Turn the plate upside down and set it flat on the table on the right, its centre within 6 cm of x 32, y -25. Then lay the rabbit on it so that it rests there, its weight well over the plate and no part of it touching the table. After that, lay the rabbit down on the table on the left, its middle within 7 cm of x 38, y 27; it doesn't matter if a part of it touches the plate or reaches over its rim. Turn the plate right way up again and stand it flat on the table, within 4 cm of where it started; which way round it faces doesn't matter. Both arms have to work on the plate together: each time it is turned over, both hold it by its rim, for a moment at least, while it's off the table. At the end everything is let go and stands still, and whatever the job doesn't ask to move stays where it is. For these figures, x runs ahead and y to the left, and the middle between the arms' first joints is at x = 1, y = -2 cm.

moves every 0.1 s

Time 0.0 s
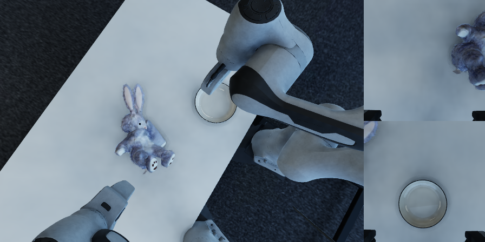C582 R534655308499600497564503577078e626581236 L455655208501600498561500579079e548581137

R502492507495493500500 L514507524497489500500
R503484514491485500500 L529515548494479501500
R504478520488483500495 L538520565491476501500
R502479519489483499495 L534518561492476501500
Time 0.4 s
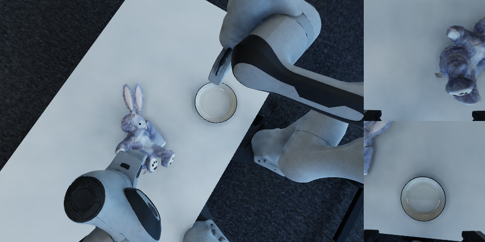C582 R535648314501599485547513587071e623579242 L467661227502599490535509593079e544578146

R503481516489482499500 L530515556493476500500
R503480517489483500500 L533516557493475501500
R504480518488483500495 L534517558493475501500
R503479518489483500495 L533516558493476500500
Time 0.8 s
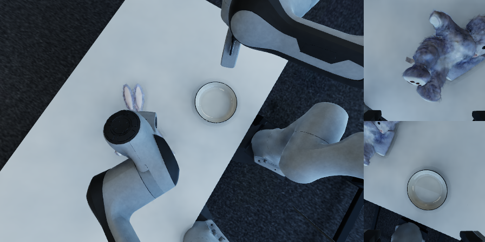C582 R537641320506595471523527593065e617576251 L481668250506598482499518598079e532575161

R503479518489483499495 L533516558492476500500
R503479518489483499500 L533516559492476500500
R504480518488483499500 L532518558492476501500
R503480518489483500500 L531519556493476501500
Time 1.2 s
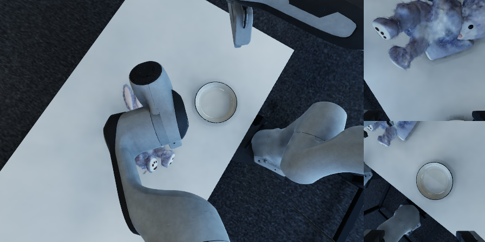C582 R539633327516590459499542591062e607574260 L495675274514596475465528589079e515577180

R504479518489483500496 L529525553493478500491
R504479518489482500500 L528530550494480499491
R505479520489482499495 L523538545495482498486
R504480520490483499500 L521543543496483498492
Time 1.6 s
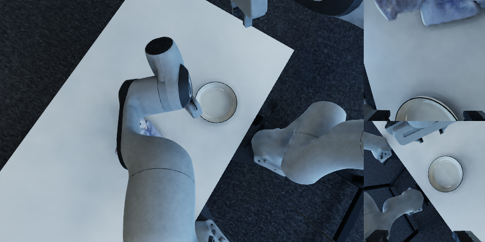C582 R541625334528583451477555580056e596574268 L507690294524593473441536572055e500588200

R502487512494490499500 L521546541496483497479
R501495504498498499500 L521546542496483497495
L520545542496483497479
L521544542496483497495
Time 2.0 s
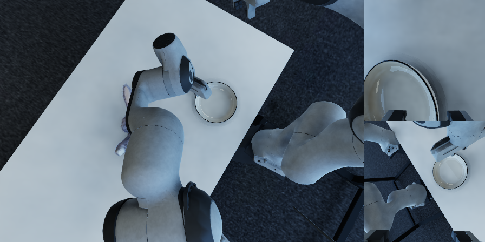C582 R541622336531580449473559577054e592575271 L516709310535590475427543553027e494604216

L512526525498491499493
L503507509500498500508
L496492498
L498495498
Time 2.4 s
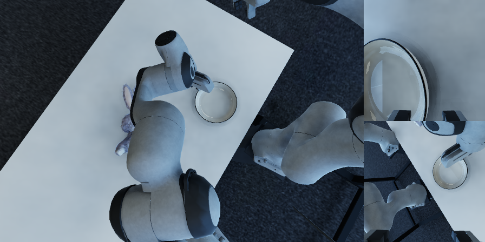C582 R541622336531580449473559577054e592575271 L517712314536590476424544549027e494609221

L501503499
L501503501
hold
hold
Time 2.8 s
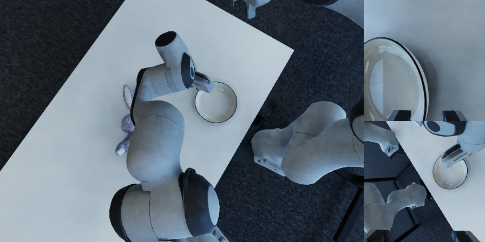C582 R541622336531580449473559577054e592575271 L518713315537590476425544549027e494610221

hold
hold
L505510497
L509517495
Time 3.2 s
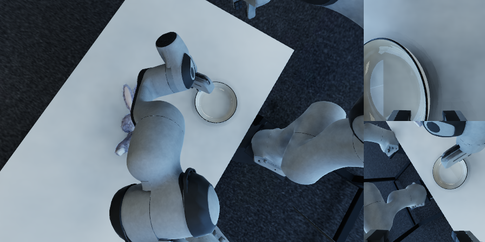C582 R541622336531580449473558577054e592575271 L519715314537590476425544549027e494610221

L509518497
L506513499
L503509499
L504511498
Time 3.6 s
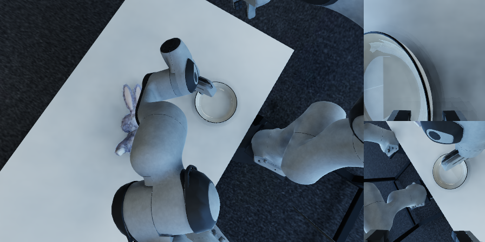C582 R541622336531580449473558577054e592575271 L521720312537590476425544549027e495611222

L503509499
L502506499
L502505499
L503507498
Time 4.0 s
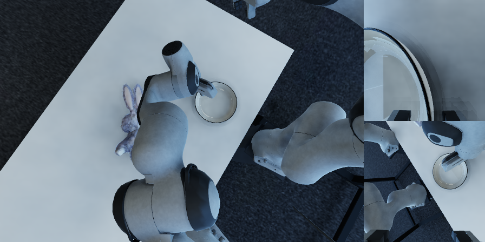C582 R541622336531580449473558577054e592575271 L522723312537590476425544549027e495612223

L503508499
L502508499
L501506500
L501503500
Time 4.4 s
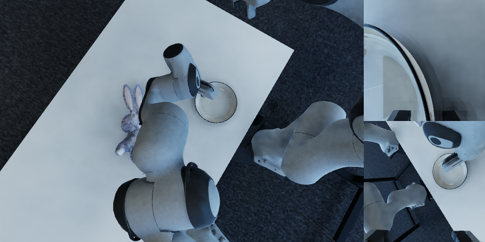C582 R541622336531580449473558577054e592575271 L523725311537590476425544549027e495613224

hold
L500500501500500500473
L500500501500500500473
L500500501500500500488
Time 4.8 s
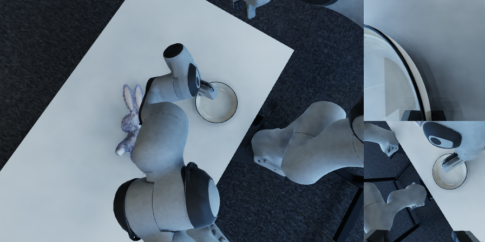C582 R541622336531580449473558577054e592575271 L523725311537590476425544549008e495613224

L500501501500500500493
L500501501500500500492
L500501501500500500492
hold
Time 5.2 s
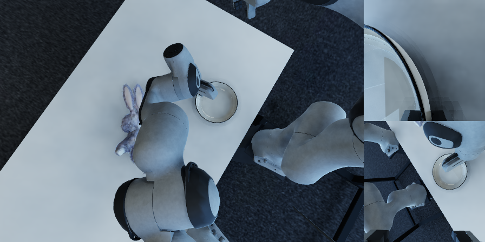C582 R541622336531580449473558577054e592575271 L523725311537590476425544549008e495613223

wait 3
R499500499 L500486500
R499500499500499500500 L500472500
R497500493498496499500 L501461497497500497492
R495500489497494498500 L502462493495499492493
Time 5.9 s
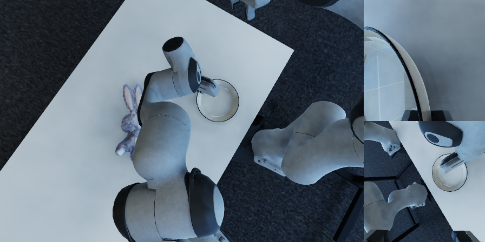C582 R540622334533579449471560575054e591575271 L523715311539588474426547548007e495609221

R492500481495492496496 L503467490491499484493
R490499478493490496500 L502469489489499479493
R490500476492489495495 L503467488487499477493
R489500477493488495500 L503467489487498478493
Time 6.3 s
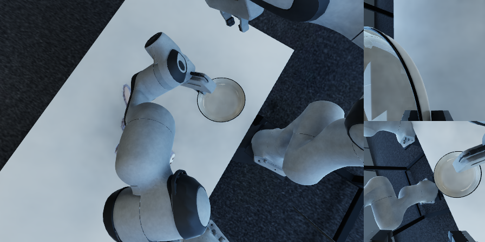C582 R536622325545572447465569564047e589575270 L524703306562569462442573536007e490611220

R489499476493488495500 L504466488487499478493
R489499475493488495500 L504466489488499478493
R489499476492489495496 L503466490488499478493
R489500476492489495500 L503466489487499478493
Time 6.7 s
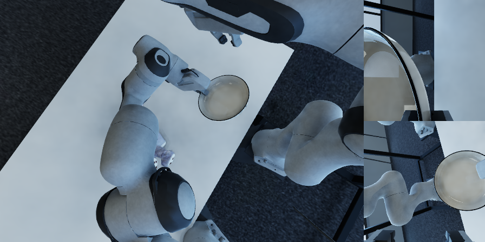C582 R532622314559563449460577549040e585575269 L526691301580539454467592520007e483617220

R489499476492489495494 L503465489487499478493
R488499476492489496500 L503466489487498478493
R488498476492489496500 L503466489487498478493
R488499476493489495500 L502465489487498478493
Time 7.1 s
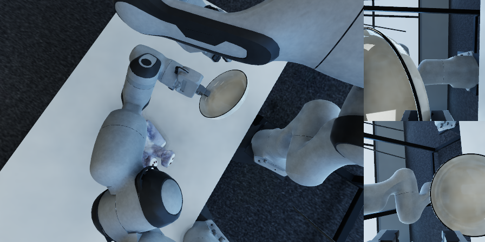C582 R527622303570553453458584534037e581576269 L527678297587503452498600502008e478622219

R488499476493488495495 L502465489487498478493
R488499476492488495494 L502465489488498478493
R493499487495493497500 L501478493493499487493
R497499498499498499505 L500490498498500496493
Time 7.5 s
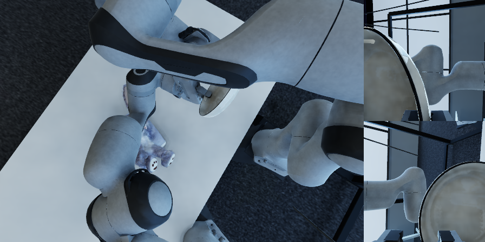C582 R524623295579546459459589521030e576577268 L527669294586476455521597488007e474624217

R501498504 L500495501
R501498502 L500494500
L500496499
L499496499
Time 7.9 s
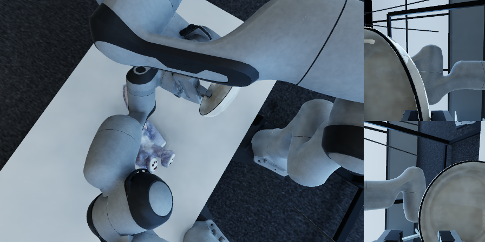C582 R524622295578546459459589522030e577577268 L528669294586477454520597489007e474624217

L500496499
L500497499
hold
hold
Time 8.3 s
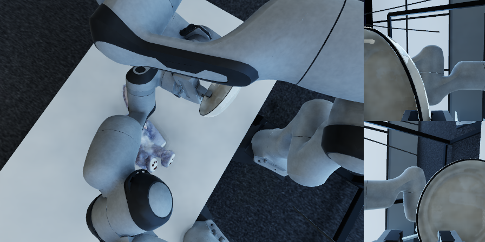C582 R524622296578546459459589522030e577577267 L528668294586477454521597489007e474623217

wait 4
R510504495501501502500
R519508491502501504500
R518508491502501505500
R515506492502501504500
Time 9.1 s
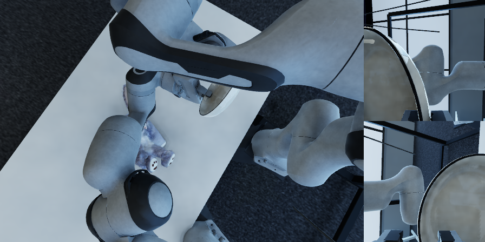C582 R530624293576551459455586524030e585575265 L528668294586476454521597489007e474623217

R511507494502501503500
R513509493502501503500
R512506494502501503500
R508504495
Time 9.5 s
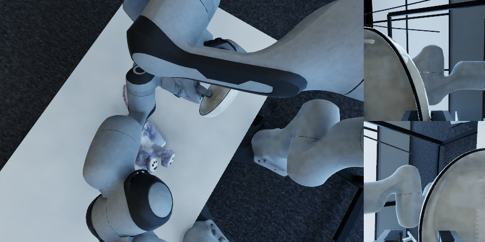C582 R534626291574554459453584526030e591574263 L528668294586476454521597489007e474623217

R506506496
R506506496
R507505496
R507504496
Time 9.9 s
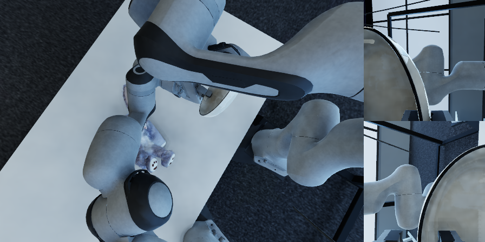C582 R536628290574554459453584526030e593574263 L528668294586476454521597489007e474623217

R505505497
R502504498
R501502499
R501500500500500500470
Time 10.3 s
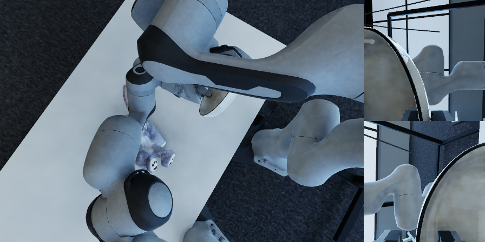C582 R537629289574554459453584526023e594574262 L528668294586476454521597489007e474623217

R501500500500500500470
R501500499500500500485
hold
hold
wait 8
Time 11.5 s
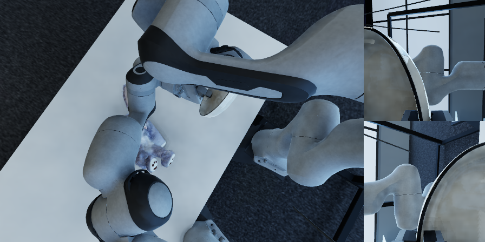C582 R537629289574554460453584526005e594574262 L528668293586476454521597489007e474623217

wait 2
L500500501500500500523
L500500500500500500523
L500500500500500500521
R499498502 L501503499
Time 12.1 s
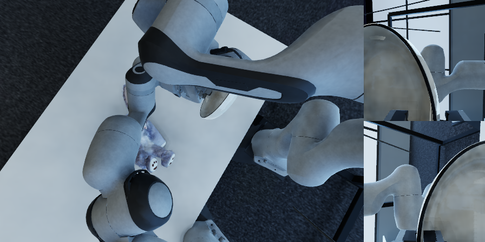C582 R537629289574554459453584526005e595574262 L527667294586476454521597489030e474623217

R499498503 L500503499
R500499502 L500502500
hold
hold
L491502505
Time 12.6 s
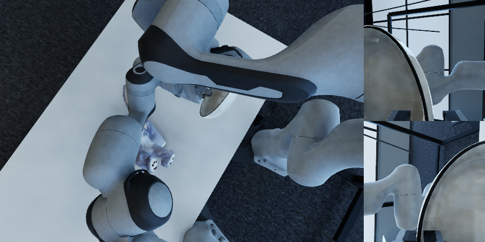C582 R537629289574554459453584526005e595574262 L527668294586477454521597489027e473624217

L482504510
R501500502 L473504504502500503500
R503500504 L472503495504501505500
R508500510 L469498479508501511500
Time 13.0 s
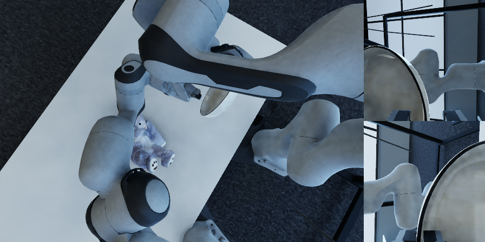C582 R538629291574554460453584526005e595574262 L517670294587484453515599493027e472624216

R512500515 L465496470511500514500
R513504515498502500496 L468490470510497516500
R510508512497505499496 L474485478508495516500
R503518505493510497496 L479483485507494516500
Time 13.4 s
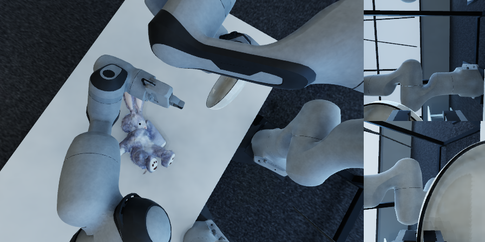C582 R542631296572551454455586525005e594574264 L504665284590510457492599507027e474607205

R496525501491513496496 L479481488506494516500
R493530500490515495496 L478480488505493516500
R494528500490515495496 L478482488506494516500
R495525499489516495496 L480491490510498514500
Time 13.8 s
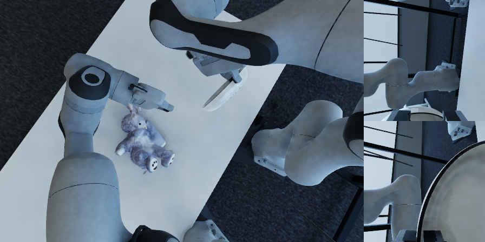C582 R540642297564537433467592520005e585575269 L494657280587535467468593515027e481594195

R495525499490516495496 L481498491513502512500
R494526499490515495496 L481504492514504511500
R494526499490515495496 L480503491514504511500
R494526500490515495496 L480501490514504512500
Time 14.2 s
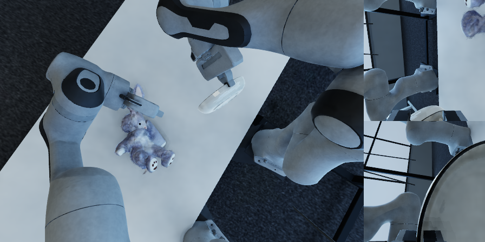C582 R538653297550521416478597512005e577578276 L486657277578556472454582535027e487588190

R494527500490515495496 L481501491514504512500
R494526499490515495496 L481502492514504511500
R494526499489516495496 L480502491514504511500
R494525500490516495496 L480502491514503511500
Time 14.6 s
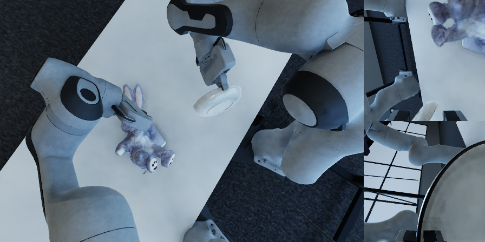C582 R536664297531504405487599500005e569583283 L477658274565573481444563554027e495582184

R494525501490515495496 L481502491514503512500
R494525500490515495496 L480506489515506512500
R494526500489515495496 L477511486515509512500
R494526501489516495496 L473522480516513512500
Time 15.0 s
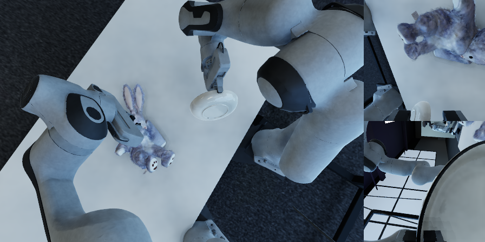C582 R534675298509488401493599488005e562591291 L467661269549587492443539572027e504578178

R494525501489515495496 L471531477517517512500
R494524501489515494496 L473541476517517510520
R494524501489515494496 L475546479516515508520
R496519500494509497496 L477549481516514506531
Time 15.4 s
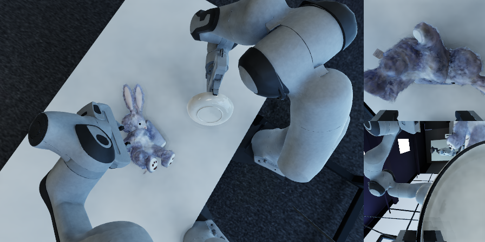C582 R532685298487474404496597475005e557599299 L456677260536593504460512591052e507576175

R498513499498503499496 L477549482516514506518
R498507498 L487529490509508503512
R499507500 L496508497503501501500
R502510506507500499496 L502493503
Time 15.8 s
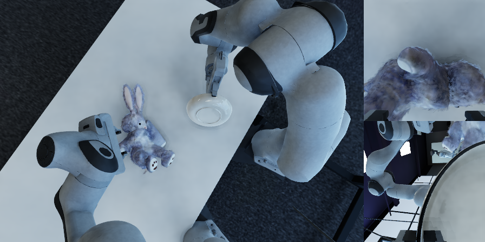C582 R532689299487475404496597475005e555601301 L451687256532594511469500595066e504577175

R502510512514500498496 L502496500
R503510515519500497495 L501502499
R504510512517501496494
R504513511516501496494
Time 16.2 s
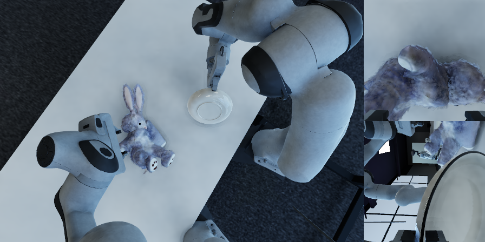C582 R532693305486498401499600498009e558597298 L452687256532594511468500595066e504577175

R503514512517500496493
R504514513516499497504
R504513514514500497500
R504514514511501498510
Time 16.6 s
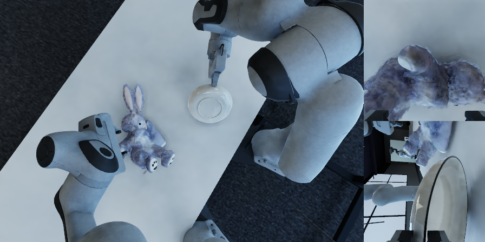C582 R533697311486519403502598519013e560594296 L452687256532594511468500595066e504577175

R504513515510501498509
R503511512509500498518
R502512511509500498512
R501512506510500498522
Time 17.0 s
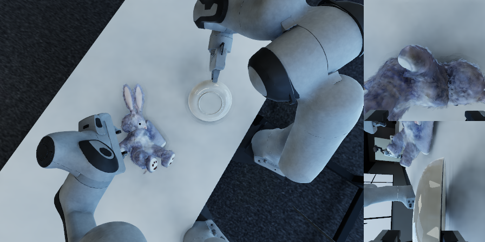C582 R534703317487532406504595532037e561593295 L452687256532594511468500595066e504577175

R501512504510500498513
R502513500512501498525
R502515498513501498514
R502518496515501497523
